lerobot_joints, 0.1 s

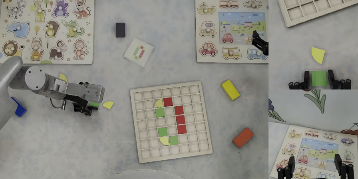R joints -5 12 25 -118 -14 53 54, 463 -322 202, 80 23 -55, 27 -96 -1, 71. L joints -16 51 43 -96 0 10 -64, 296 146 16, -8 -57 -82, -99 13 0, 33. Camera 146 19 1019, 19 1 -98, 4 -100 0
{"right_j1.pos": -4.6, "right_j2.pos": 12.3, "right_j3.pos": 25.4, "right_j4.pos": -117.9, "right_j5.pos": -13.9, "right_j6.pos": 53.4, "right_j7.pos": 53.7, "right_grip.pos": 100, "left_j1.pos": -15.5, "left_j2.pos": 50.7, "left_j3.pos": 42.9, "left_j4.pos": -96.5, "left_j5.pos": 0.3, "left_j6.pos": 9.9, "left_j7.pos": -64.4, "left_grip.pos": 47}

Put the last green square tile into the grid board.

{"right_j1.pos": -4.6, "right_j2.pos": 12.3, "right_j3.pos": 25.4, "right_j4.pos": -117.9, "right_j5.pos": -13.9, "right_j6.pos": 53.4, "right_j7.pos": 53.7, "right_grip.pos": 100, "left_j1.pos": -15.5, "left_j2.pos": 50.7, "left_j3.pos": 43.0, "left_j4.pos": -96.3, "left_j5.pos": 0.3, "left_j6.pos": 9.7, "left_j7.pos": -64.3, "left_grip.pos": 27}
